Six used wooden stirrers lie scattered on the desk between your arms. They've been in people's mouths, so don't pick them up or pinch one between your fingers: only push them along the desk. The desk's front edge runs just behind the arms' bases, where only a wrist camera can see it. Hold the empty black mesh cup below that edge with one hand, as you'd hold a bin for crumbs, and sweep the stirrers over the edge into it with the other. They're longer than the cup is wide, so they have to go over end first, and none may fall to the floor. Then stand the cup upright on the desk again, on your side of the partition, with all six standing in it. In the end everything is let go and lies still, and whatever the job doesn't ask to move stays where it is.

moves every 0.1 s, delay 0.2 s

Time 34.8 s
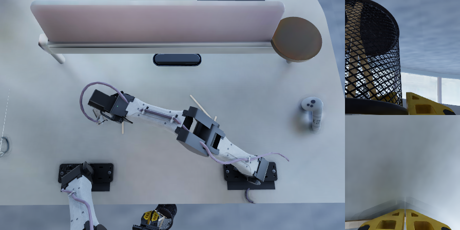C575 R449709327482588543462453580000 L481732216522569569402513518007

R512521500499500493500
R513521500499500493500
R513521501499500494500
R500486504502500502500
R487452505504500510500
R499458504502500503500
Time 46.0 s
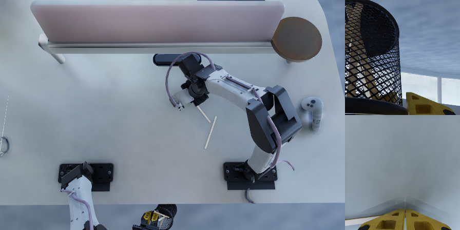C575 R520710331491599510449486585000 L481732216522569569402513518007

R497510460493516498500
R497510459494517499500
R497510459494517499500
R497510456494518498500
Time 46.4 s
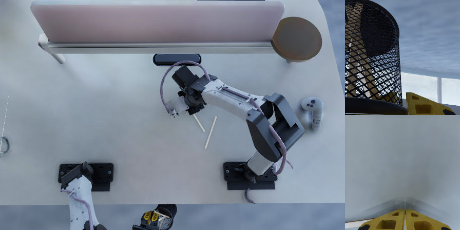C575 R517710324492599511459487590000 L481732216522569569402513518007

R496509458494519498500
R497509457495521498500
R497509457495523498500
R500500500500500500500
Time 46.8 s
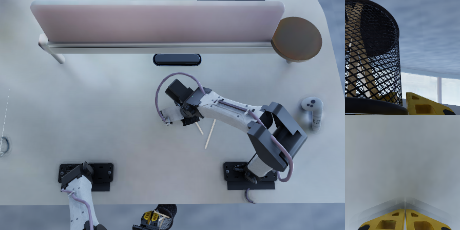C575 R514710314493599510472488595000 L481732216522569569402513518007

R500500500500500500500
R504500509500496500500
R502500505
R502500504
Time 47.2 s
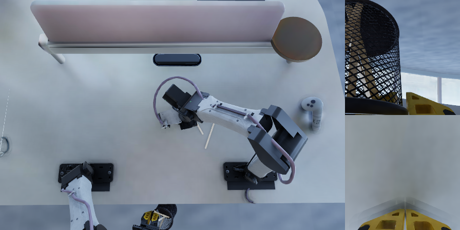C575 R513710311492599509477489597000 L481732216522569569402513518007

R501500504
R501502503500500499500
R500507501499501499500
R500509500498501499500
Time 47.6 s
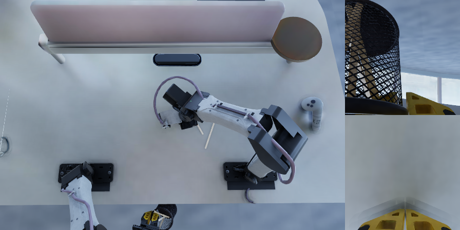C575 R513710311492599510476489596000 L481732216522569569402513518007

R500509500
R501509500
R502509499
R502509499
R502509499
R502509499
R502509499
R502509499
R502509499
R493489506502500504500
R485469513507500509500
R496469521505494506500
R509469528502487502500
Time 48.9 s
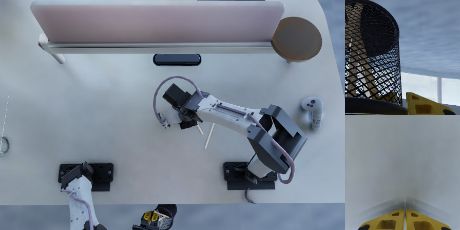C575 R512710311492599510476489596000 L481731216522569569402513518007

R519476530500483499500
R522485529499480497500
R515493522499481498500
R509499516499484498500
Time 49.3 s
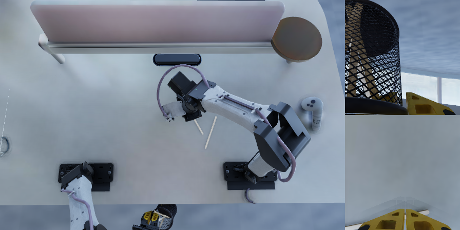C575 R516704318492599507468490594000 L481731216522569569402513518007

R504508509500489500500
R500515507501493501500
R500518505501496501500
R504521499
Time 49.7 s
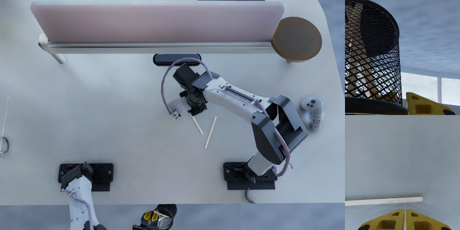C575 R518706323492600505455492589000 L481731216522569569402513518007

R506516497
R506511498
R506510498
R506510498
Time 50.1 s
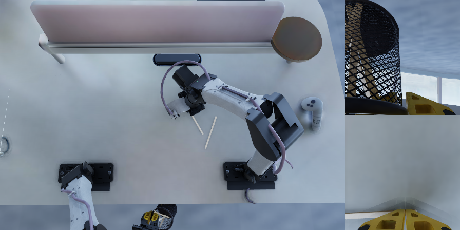C575 R518710323492600505454492588000 L481731216522569569402513518007

R506510498
R506510498
R506510498
R506510498
R506510498
R506510498
R507510495498503498500
R507510492498506498500
R507510483499513498500
R509510476498520497500
R509511464497526495500
R508511454496530495500
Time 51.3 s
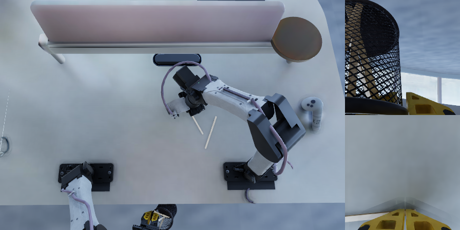C575 R518710323491599508460488591000 L481731216522569569402513518007

R508511449495534495500
R508511449494536495500
R507511451494538496500
R507511450494539496500
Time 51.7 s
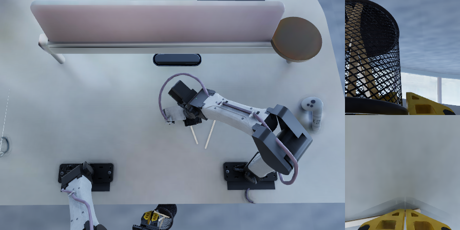C575 R517710312495599513488486598000 L481731216522569569402513518007

R506511449493540496500
R506511450493541496500
R504511451493542496500
R502511451492542496500
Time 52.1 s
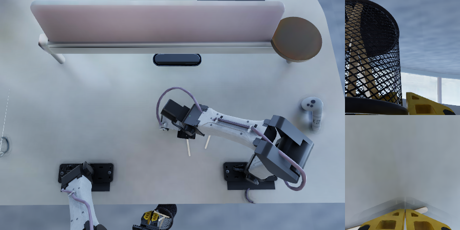C575 R516710302500599514518487597000 L481731216522569569402513518007

R499511451492538496500
R495511451492533497500
R492510451492525497500
R491510449491517497500
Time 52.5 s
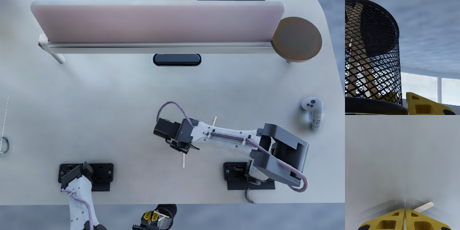C575 R515710288507599512553486584000 L481731216522569569402513518007

R490510449492512498500
R490510448492508498500
R491510448492506498500
R491510449492505498500
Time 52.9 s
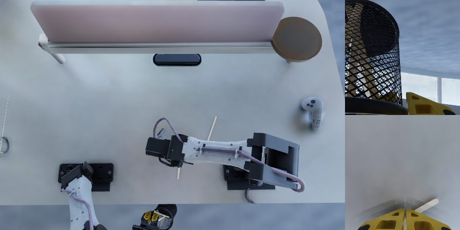C575 R511710276509599510562486578000 L481731216522569569402513518007

R491510449492504497500
R491509449492504497500
R491508450493499497500
R500500500500500500500
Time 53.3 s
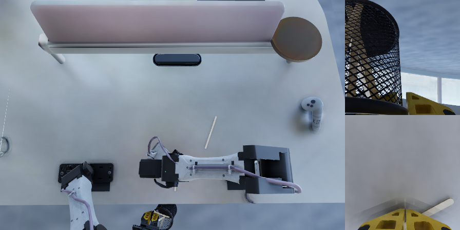C575 R507710265508599509562488578000 L481731216522569569402513518007

R500500500500500500500
R507501512
R506501506
R506501505
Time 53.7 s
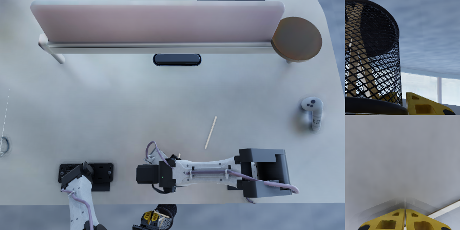C575 R505710261509599506562490578000 L481731216522569569402513518007

R506500505
R504502504501499499500
R501504501499500501500
R500506500
R501506500
R501505501
R502505501
R502505501
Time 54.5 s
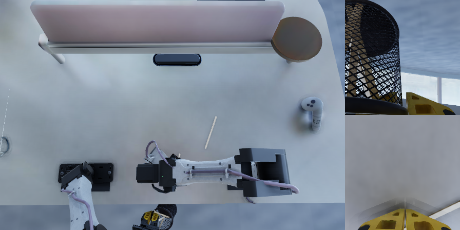C575 R505710261508600506562491578000 L481731216522569569402513518007

R502505501
R502505501
R502505501
R502505501
R502505501
R491489501500500506500
R480473500500500511500
R488473507500490510500
R498473514502480508500
R511477521503469505500
R524484527504463500500
R526491526504463498500
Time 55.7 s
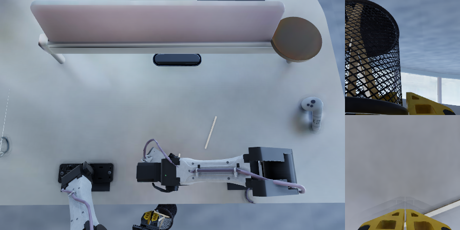C575 R504705263501600504552496586000 L481731216522569569402513518007

R522495522504464499500
R517496516504471499500
R512496513504478500500
R505505510504486502500
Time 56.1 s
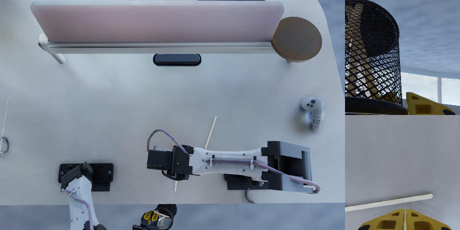C575 R510705269502600505525495597000 L481731216522569569402513518007

R502514508503492502500
R503515507503496501500
R505514506503498500500
R506510506503499499500
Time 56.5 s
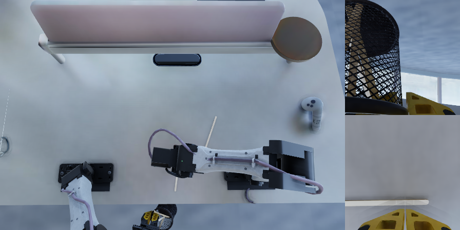C575 R511708270499600506512494599000 L481731216522569569402513518007

R506506506502499498500
R506505506502499498500
R505505506502499498500
R506505506502500498500
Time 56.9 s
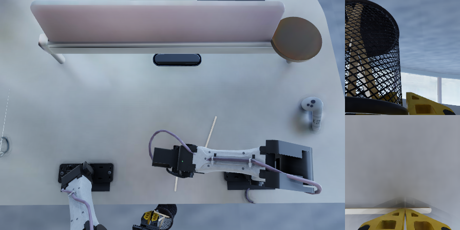C575 R510710270498600506511494599000 L481731216522569569402513518007

R505505506502500498500
R506505506502500498500
R506505506502500498500
R506505506502500498500
R506505506502500498500
R506505506502500498500
R504507503502500498500
R504510500503501498500
R501509492502502497500
R499509484502503497500
R494509474501504497500
R491509463498505497500
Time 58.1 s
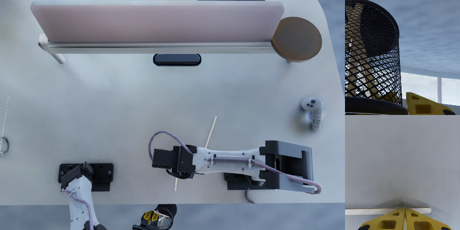C575 R510710270499599510511490599000 L481731216522569569402513518007

R490509455495505497500
R492509451493506497500
R494509450492505496500
R495509449491505496500
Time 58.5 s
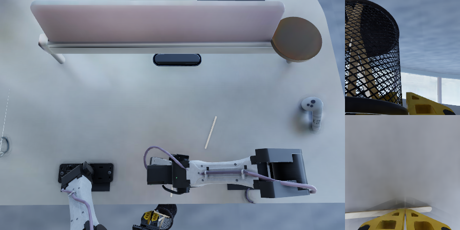C575 R506710262499599517513484598000 L481731216522569569402513518007

R496509449491504496500
R496509448491503495500
R497509448491501495500
R498508448491500495500
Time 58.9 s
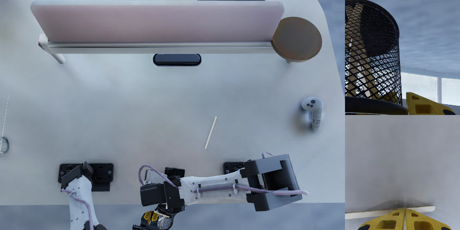C575 R503710252500599517514484598000 L481731216522569569402513518007

R500508451492498495500
R501508454492496494500
R503508463493496494500
R504508470493496495500
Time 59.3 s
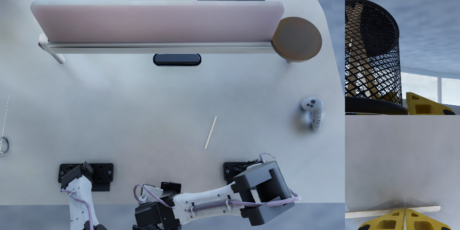C575 R500710239501599515511485598000 L481731216522569569402513518007

R506508478493498495500
R506508481494499495500
R506508483494499495500
R506508483494499496500
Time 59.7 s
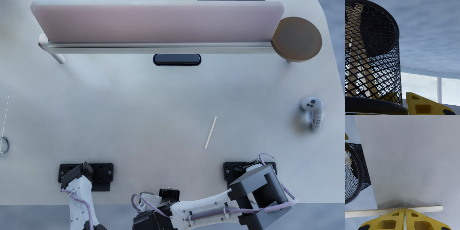C575 R499710236501599515508485599000 L481731216522569569402513518007

R506508483494499496500
R507508484494499496500
R506508484494499496500
R506508484494499496500
R494490489493500503500
R481472495493500509500
R486462506490500507500
R491453516488499504500
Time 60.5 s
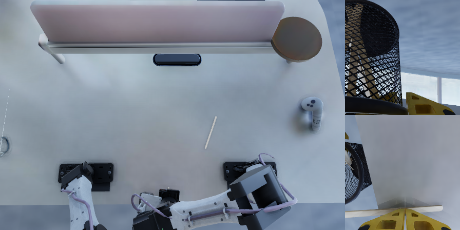C575 R499710235502599513508486599000 L481731216522569569402513518007

R506456535492501504500
R519467543495502506500
R539477557499503505500
R552484567501504503500
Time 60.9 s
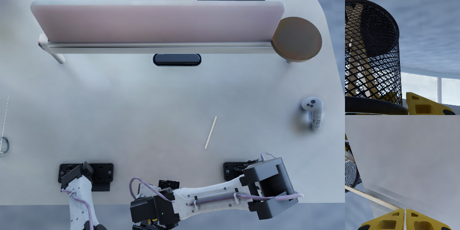C575 R500702243502600505513495599000 L481731216522569569402513518007

R555486573502504502500
R555487573502503502500
R556493573503502502500
R557497572503501501500
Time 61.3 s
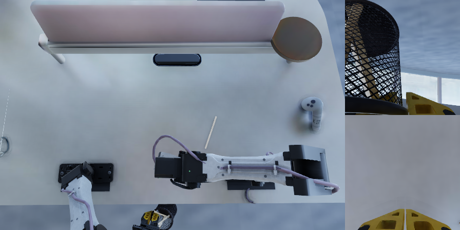C575 R516698267501600504525496597000 L481731216522569569402513518007

R557504569503499500500
R555508567503497500500
R546511557503495500500
R538512547503493500500
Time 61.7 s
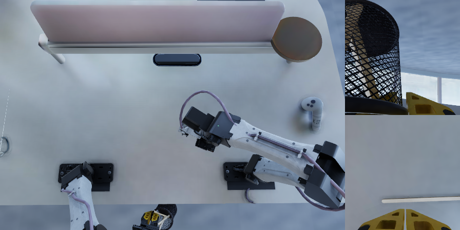C575 R536699293502600505539495592000 L481731216522569569402513518007

R526511529501492499500
R518508517500493499500
R508513508500494500500
R503521503500495501500
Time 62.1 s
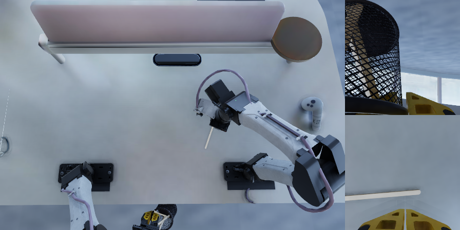C575 R549703309502600508539492592000 L481731216522569569402513518007

R502521497499497500500
R503516495
R501508498
R500505499
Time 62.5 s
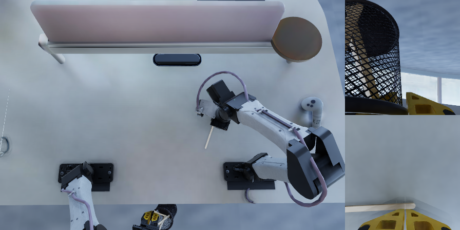C575 R549709310501600508536492593000 L481731216522569569402513518007

R501504499
R501504499
R501505498
R501504498
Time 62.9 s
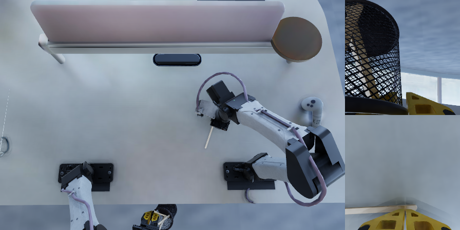C575 R549710311501600509536491593000 L481731216522569569402513517007

R501504498
R501504498
R501504498
R501504498
R499507496
R497510493499501500500
R493510487499504500500
R488510480498507499500
R481510471497509500500
R476510462494511501500
R475510456492511501500
R477510453490511501500
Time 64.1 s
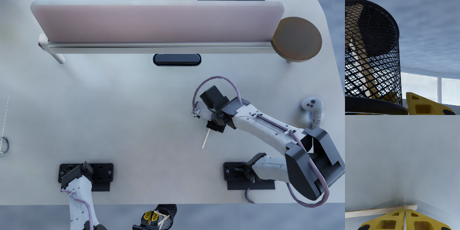C575 R545710309506599515540484590000 L481731216522569569402513517007

R479510453490510501500
R480510453490510501500
R480510452490509501500
R480510452489508501500
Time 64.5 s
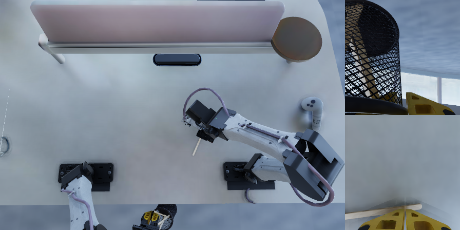C575 R537710300507598516545483587000 L481731216522569569402513517007

R480510451489507501500
R480510450488506501500
R480510449487506501500
R480510448487505501500
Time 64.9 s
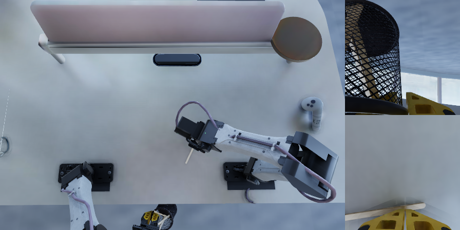C575 R530710291507598518548481585000 L481731216522569569402513517007

R480510448487504501500
R481510447486503500500
R482510447486502500500
R481510446486502500500
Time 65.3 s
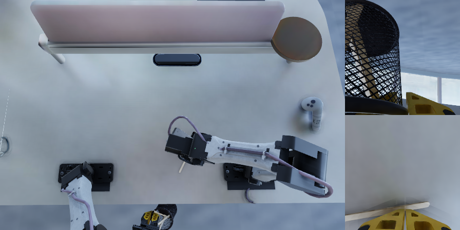C575 R525710282508598518549480585000 L481731216522569569402513517007

R482509446486500500500
R500500500500500500500
R500500500500500500500
R506500506
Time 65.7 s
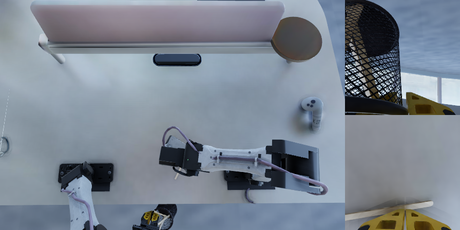C575 R520710275508598518548480586000 L481731216522569569402513517007

R505499501
R505499501
R504501501
R501504500499500501500
R500505500
R501505500
R501505500
R501505500
R501505500
R501505500
R501505500
R501505500
R501505500
R501505500
R500506498498499500500
R499508495
R495508488497497499500
R492508482496496498500
R487508473494494497500
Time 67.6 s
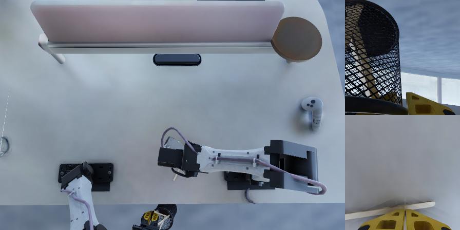C575 R520710275507598517548482586000 L481731216522569569402513517007

R483508464491493497500
R481508456489493499500
R482508451488493500500
R484508449488494500500
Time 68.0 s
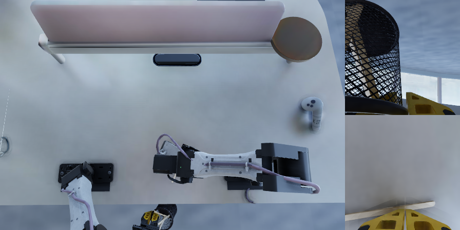C575 R516710273510597521542477588000 L481731216522569569402513517007

R486508449487495499500
R488508449487495499500
R489508449487495499500
R490508449488494498500
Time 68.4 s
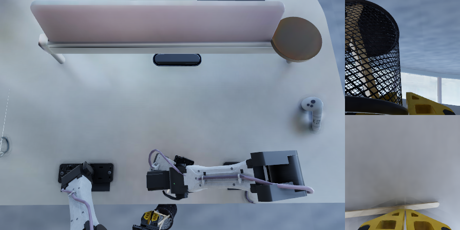C575 R511710263507598521535478591000 L481731216522569569402513517007

R490508449488494498500
R491508450489492497500
R492508450489491497500
R494508450489489497500
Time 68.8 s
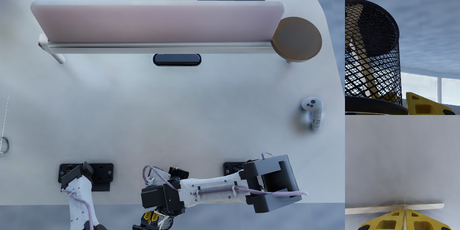C575 R506710251504598518526481595000 L481731216522569569402513517007

R495507450490487496500
R497507453490487496500
R498507456491487495500
R501507465492489495500
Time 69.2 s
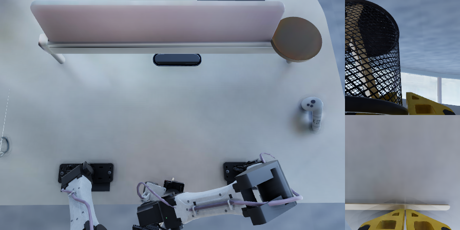C575 R502710242502599516517484597000 L481731216522569569402513517007

R502507471493492495500
R503506480494495496500
R503506485495497497500
R504506487495497497500
